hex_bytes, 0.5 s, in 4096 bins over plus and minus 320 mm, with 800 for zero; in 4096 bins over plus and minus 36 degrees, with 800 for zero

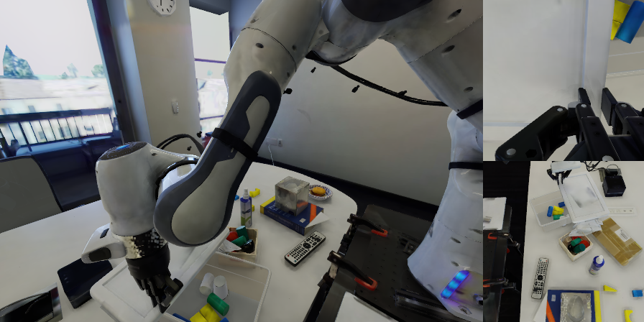R -183 427 281, 0 100 0, 88 0 -47, 19. Camera 591, -1 36 93, 100 2 0

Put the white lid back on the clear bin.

7FF7FF7FE800800800FF9
